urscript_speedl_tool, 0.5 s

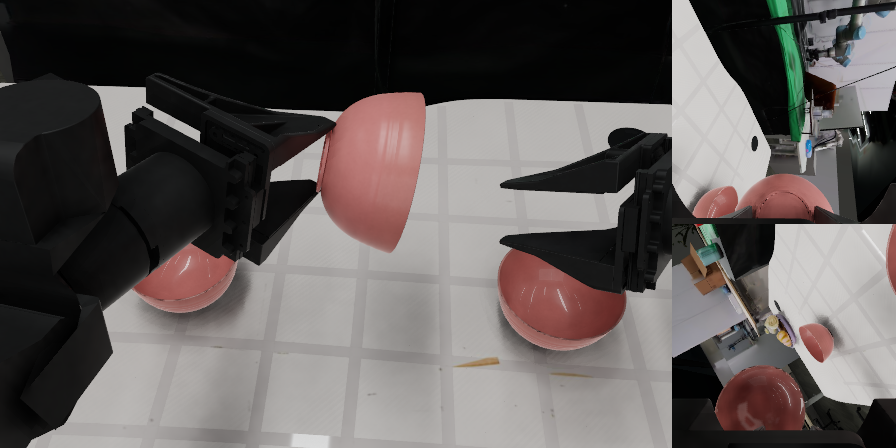R 121 335 289, -79 35 50, 5 85 -52, 39. L -24 308 318, 50 23 84, 20 -97 14, 51. Camera 544, -2 76 65, 100 3 0

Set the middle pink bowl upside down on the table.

speedl(in_tool([0.065, 0.031, -0.051, -0.38, 0.05, -0.58]), a=5) # right
rq_move(147) # right
speedl(in_tool([-0.007, -0.033, 0.023, 0.14, -0.09, 0.69]), a=5) # left
rq_move(128) # left
